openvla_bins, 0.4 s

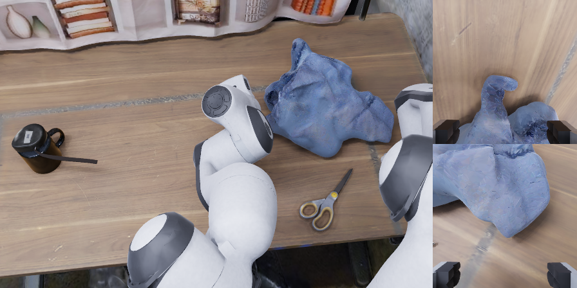R 483 9 1187, -23 10 97, 85 -47 25, 76. L 108 -67 1200, 38 7 92, -29 -94 19, 77. Camera 1127, 0 -47 -88

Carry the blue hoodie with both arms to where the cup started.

128 128 129 128 128 128 254 128 128 129 128 129 127 255
